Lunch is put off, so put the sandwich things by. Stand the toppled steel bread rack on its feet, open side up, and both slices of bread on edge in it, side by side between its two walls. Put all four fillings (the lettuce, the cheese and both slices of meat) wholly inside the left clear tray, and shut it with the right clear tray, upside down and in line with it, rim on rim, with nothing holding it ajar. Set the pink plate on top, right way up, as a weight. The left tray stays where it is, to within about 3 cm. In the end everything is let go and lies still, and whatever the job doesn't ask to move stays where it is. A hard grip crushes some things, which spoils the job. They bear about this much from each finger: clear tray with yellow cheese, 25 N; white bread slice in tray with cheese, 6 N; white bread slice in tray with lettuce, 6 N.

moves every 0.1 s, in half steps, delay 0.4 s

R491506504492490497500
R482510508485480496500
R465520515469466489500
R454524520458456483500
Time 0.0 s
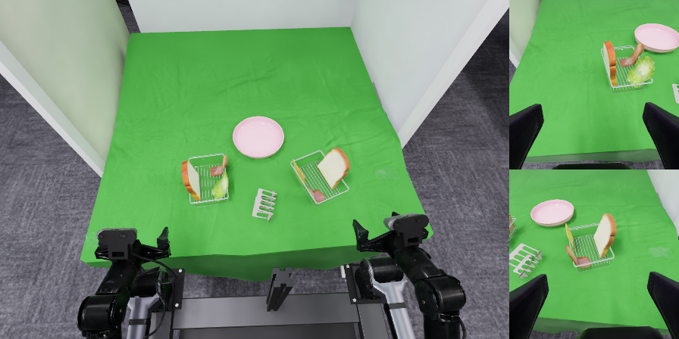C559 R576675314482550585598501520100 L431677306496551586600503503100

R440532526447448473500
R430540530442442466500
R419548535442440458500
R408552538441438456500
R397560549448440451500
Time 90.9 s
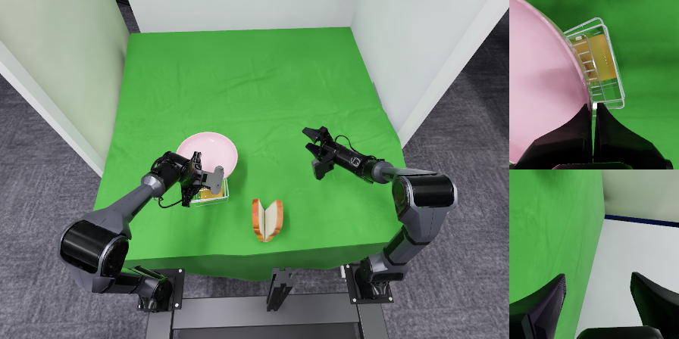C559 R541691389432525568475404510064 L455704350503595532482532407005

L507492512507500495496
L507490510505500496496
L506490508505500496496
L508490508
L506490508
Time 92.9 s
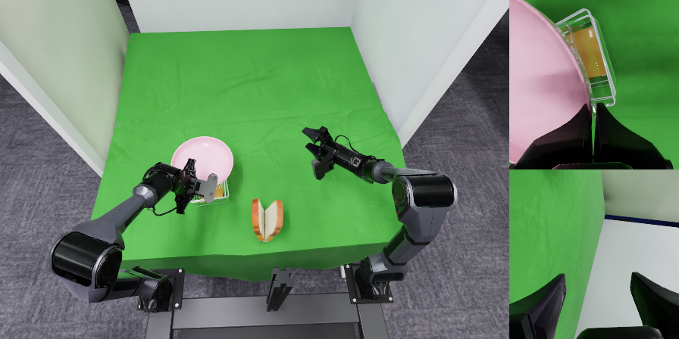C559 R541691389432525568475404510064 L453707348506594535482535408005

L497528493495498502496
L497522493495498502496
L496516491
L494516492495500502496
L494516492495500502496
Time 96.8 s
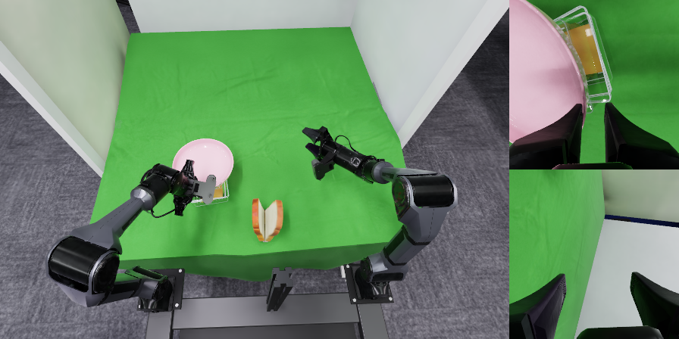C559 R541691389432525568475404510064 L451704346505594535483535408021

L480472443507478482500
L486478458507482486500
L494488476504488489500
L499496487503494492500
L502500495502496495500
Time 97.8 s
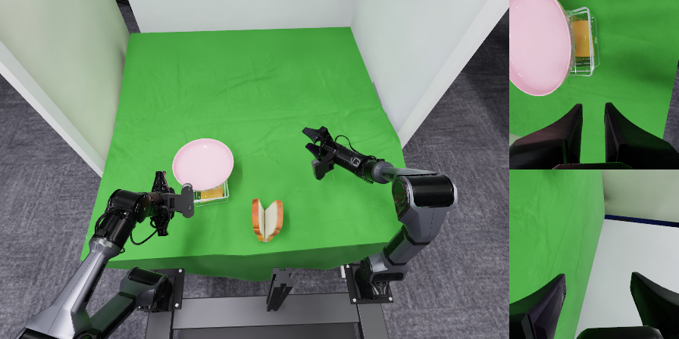C559 R541691389432525568475404510064 L445688328510589545506545411021

L503498503
L503498503
hold
hold
hold
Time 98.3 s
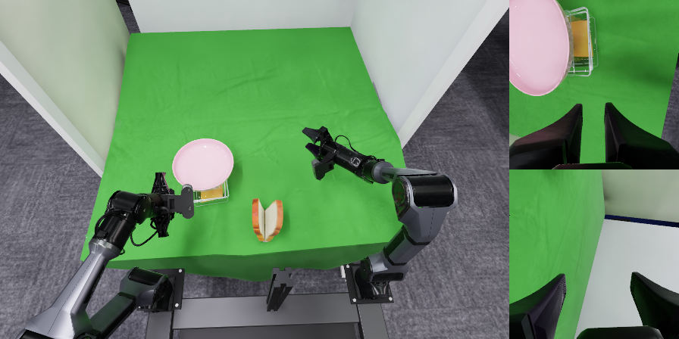C559 R541691389432525568475404510064 L445688328510589545507545411021

hold
hold
hold
hold
hold
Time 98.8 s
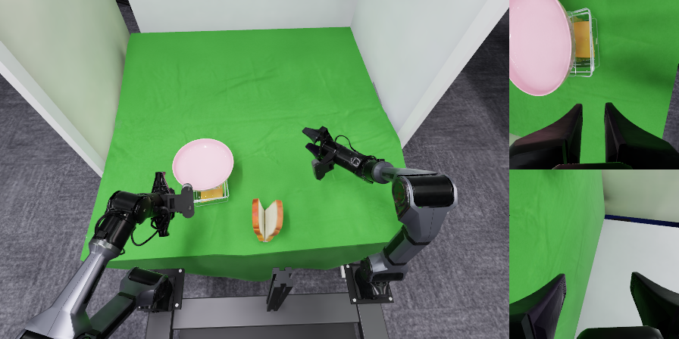C559 R541691389432525568475404510064 L445688328511588546508545411021

hold
hold
hold
hold
hold
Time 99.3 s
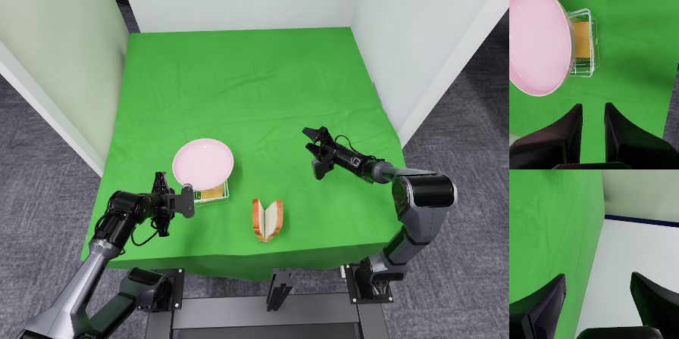C559 R541691389432525568475404510064 L445688328511588546508545411021

hold
hold
hold
hold
hold
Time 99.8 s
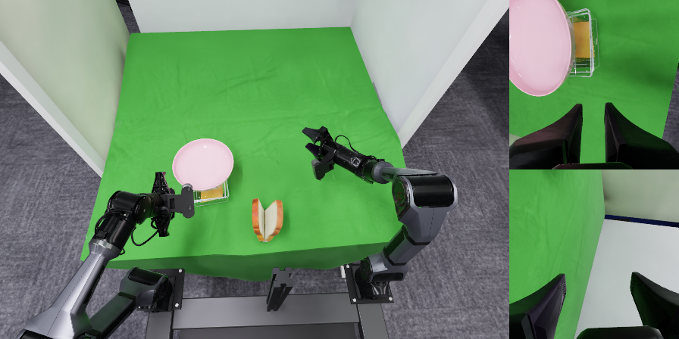C559 R541691389432525568475404510064 L445688328511588546508545411021

done
